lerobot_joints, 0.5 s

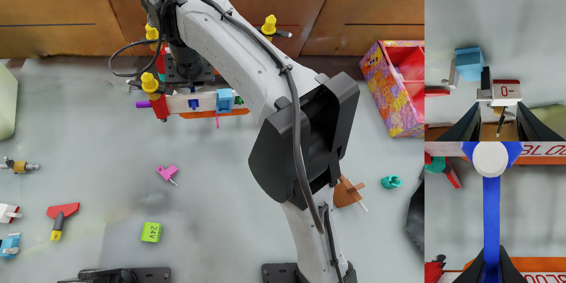R joints 32 132 132 -77 8 28, 434 45 143, 27 0 -96, 5 -100 1, 10. L joints 92 98 61 -51 31 -89, 79 502 69, 51 6 -86, 0 100 6, 36. Camera 80 6 553, 43 -1 -90, -3 -100 0
{"right_j1.pos": 32.0, "right_j2.pos": 132.3, "right_j3.pos": 132.4, "right_j4.pos": -76.9, "right_j5.pos": 7.8, "right_j6.pos": 28.4, "right_grip.pos": 10, "left_j1.pos": 91.6, "left_j2.pos": 97.9, "left_j3.pos": 61.5, "left_j4.pos": -50.6, "left_j5.pos": 30.8, "left_j6.pos": -88.7, "left_grip.pos": 36}

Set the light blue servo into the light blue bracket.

{"right_j1.pos": 31.8, "right_j2.pos": 132.5, "right_j3.pos": 132.9, "right_j4.pos": -77.6, "right_j5.pos": 7.9, "right_j6.pos": 28.6, "right_grip.pos": 0, "left_j1.pos": 91.8, "left_j2.pos": 98.6, "left_j3.pos": 62.0, "left_j4.pos": -53.8, "left_j5.pos": 30.2, "left_j6.pos": -89.1, "left_grip.pos": 37}
